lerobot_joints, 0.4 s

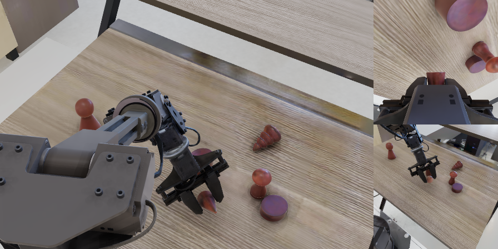R joints 22 5 34 -28 68 -17, 242 14 62, -3 -51 -86, 81 -52 28, 22. Camera -27 -108 585, 55 31 -78, 49 -87 0
{"j1.pos": 22.3, "j2.pos": 4.6, "j3.pos": 34.1, "j4.pos": -28.4, "j5.pos": 67.6, "j6.pos": -16.7, "grip.pos": 44}

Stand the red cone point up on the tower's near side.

{"j1.pos": 31.6, "j2.pos": 13.4, "j3.pos": 27.8, "j4.pos": -32.8, "j5.pos": 80.2, "j6.pos": -18.3, "grip.pos": 31}
